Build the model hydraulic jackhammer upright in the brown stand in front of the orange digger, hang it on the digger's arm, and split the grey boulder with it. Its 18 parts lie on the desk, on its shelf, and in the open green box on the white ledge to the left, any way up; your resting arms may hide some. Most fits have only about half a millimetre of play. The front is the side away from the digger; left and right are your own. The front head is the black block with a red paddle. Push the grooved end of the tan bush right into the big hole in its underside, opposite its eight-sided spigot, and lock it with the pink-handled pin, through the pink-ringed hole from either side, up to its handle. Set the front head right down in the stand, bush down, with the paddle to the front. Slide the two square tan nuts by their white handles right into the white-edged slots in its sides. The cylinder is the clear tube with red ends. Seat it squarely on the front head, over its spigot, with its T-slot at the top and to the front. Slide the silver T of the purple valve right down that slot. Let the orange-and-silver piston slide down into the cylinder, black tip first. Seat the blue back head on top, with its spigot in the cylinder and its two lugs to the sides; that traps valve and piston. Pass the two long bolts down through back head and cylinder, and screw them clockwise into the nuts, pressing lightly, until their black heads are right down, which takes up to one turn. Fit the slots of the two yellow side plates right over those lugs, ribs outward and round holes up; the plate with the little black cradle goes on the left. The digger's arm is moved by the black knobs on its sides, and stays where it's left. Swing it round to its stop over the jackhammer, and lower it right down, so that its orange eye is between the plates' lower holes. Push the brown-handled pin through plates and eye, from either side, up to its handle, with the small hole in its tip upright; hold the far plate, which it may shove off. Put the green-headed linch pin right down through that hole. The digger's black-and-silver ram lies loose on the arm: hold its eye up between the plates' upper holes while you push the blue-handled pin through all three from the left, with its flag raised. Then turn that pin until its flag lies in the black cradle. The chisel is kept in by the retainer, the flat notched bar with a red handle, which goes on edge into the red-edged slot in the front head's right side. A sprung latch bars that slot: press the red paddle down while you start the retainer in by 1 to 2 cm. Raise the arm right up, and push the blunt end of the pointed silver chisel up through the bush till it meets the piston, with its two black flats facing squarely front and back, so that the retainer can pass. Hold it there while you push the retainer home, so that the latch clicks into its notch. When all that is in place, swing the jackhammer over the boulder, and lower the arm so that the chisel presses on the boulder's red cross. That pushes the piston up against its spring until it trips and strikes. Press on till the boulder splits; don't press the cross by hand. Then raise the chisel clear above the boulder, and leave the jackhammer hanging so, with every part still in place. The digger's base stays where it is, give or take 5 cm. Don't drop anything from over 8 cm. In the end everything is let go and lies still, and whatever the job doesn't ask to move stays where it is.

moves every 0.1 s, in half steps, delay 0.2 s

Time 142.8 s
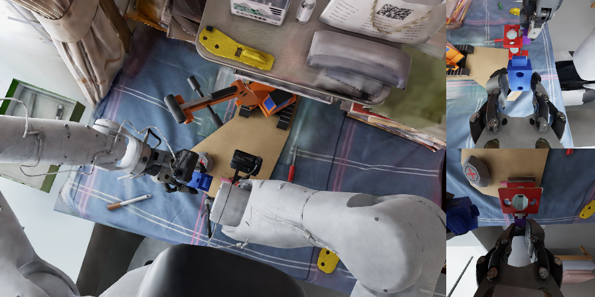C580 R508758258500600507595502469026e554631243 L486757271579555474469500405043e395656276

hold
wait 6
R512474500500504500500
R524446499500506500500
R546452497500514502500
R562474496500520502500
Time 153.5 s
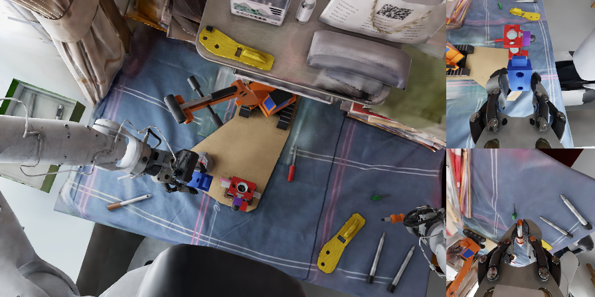C580 R621766252508595531516529406011e611638194 L486757271579555474469500405043e395656276

R433470510525474491490
R432472506523472491490
R434472507524474489490
R432474506524474489490
R430476506524474489490
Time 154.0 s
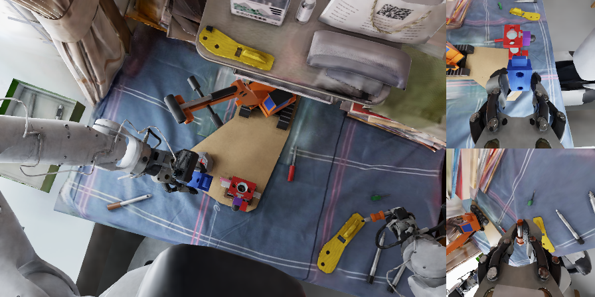C580 R605757255507584553541546421011e609633189 L486757271579555474469500405043e395656276

R432476506524474489490
R431476504523474491490
R431476504523474491490
R432476506523474491490
R429476504523474491490
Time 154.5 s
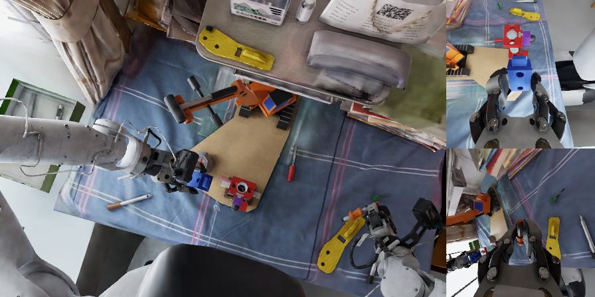C580 R588750258501569572564556446011e610634190 L486757271579555474469500405043e395656276

R432474508524474489490
R430474508525474491490
R430474508525474491490
R432474508525474491490
R432474508525474491490
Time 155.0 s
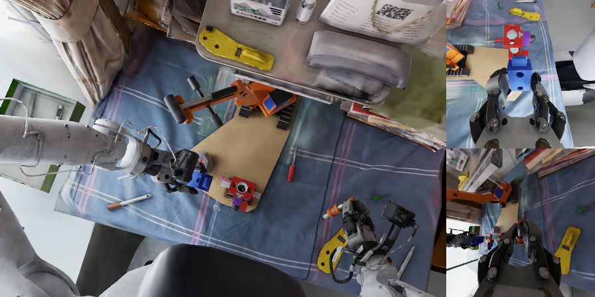C580 R572743260488552585579557477011e612640191 L486757271579555474469500405043e395656276

R432474508525474491490
R433472510525474491490
R433472510525474491490
R435472509526474489490
R435472509526474489490
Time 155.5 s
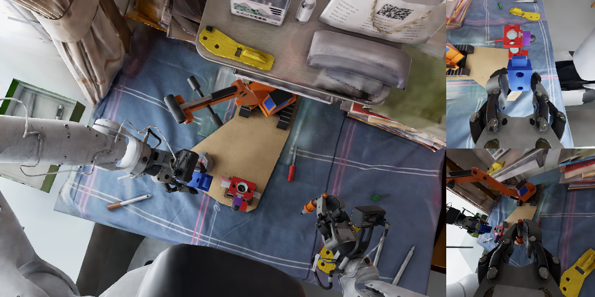C580 R554736263470534589586550509011e615648193 L486757271579555474469500405043e395656276

R435472509525474491490
R435472509525474491490
R435472509526474489490
R433476510526474489490
R433480510526472489490
